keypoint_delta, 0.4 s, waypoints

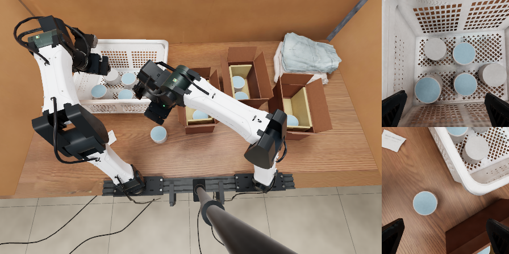R -115 582 286, -36 91 19, 44 -1 90, 90. L -364 570 449, 0 90 44, 99 4 -10, 90. Camera 790, 0 94 34, 100 0 0

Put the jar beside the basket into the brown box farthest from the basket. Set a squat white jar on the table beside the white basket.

R464554449497501510532505500 L451546484487504509478508459
